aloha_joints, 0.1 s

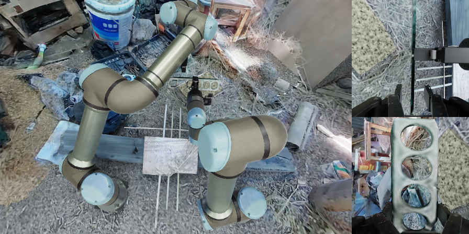R joints 107 -70 132 -216 -104 -83, 557 -59 204, 90 3 -43, -43 -2 -90, 72. L joints 57 -49 38 -59 -104 -122, 597 2 278, -43 -1 -90, -90 -4 43, 37. Camera -93 -7 1045, 47 3 -88, 8 -100 1
[0.990, -0.851, 0.671, -1.033, -1.809, -2.132, 0.43, 1.866, -1.228, 2.300, -3.772, -1.811, -1.447, 0.82]

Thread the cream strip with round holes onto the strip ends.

[0.989, -0.860, 0.696, -1.050, -1.810, -2.133, 0.43, 1.868, -1.228, 2.298, -3.772, -1.811, -1.445, 0.37]
